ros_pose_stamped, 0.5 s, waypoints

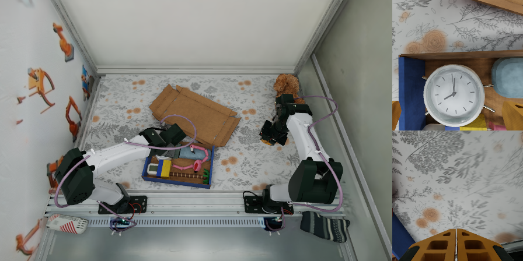R 238 -295 141, 8 15 -98, -49 -85 -17, 0. L 226 137 100, 45 8 -89, -15 -98 -16, 89. Camera -179 -1 946, 50 0 -87, 0 -100 0
right_pose: {position: {x: 0.2376, y: -0.2953, z: 0.1413}, orientation: {x: -0.963, y: 0.255, z: -0.022, w: 0.085}}
right_gripper: {position: 0.0000}
left_pose: {position: {x: 0.2256, y: 0.1369, z: 0.1003}, orientation: {x: -0.967, y: 0.090, z: -0.229, w: 0.063}}
left_gripper: {position: 0.0891}

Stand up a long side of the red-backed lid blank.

right_pose: {position: {x: 0.2375, y: -0.2953, z: 0.1413}, orientation: {x: -0.963, y: 0.255, z: -0.024, w: 0.086}}
left_pose: {position: {x: 0.2296, y: 0.1362, z: 0.1069}, orientation: {x: -0.967, y: 0.089, z: -0.231, w: 0.060}}
left_gripper: {position: 0.0879}
